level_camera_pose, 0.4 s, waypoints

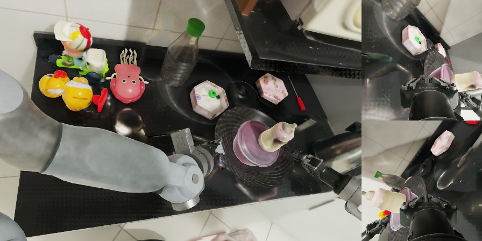R 579 596 300, -54 44 71, 63 78 -1, 9. L 322 599 298, 62 51 59, 64 -77 0, 10. Camera 690, 27 83 49, 95 -31 0
R645649325446544571563578499009 L581650325562551559564423500010

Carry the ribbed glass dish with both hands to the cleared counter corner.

R645646325446544572563578500000 L581647325563550559563422500000
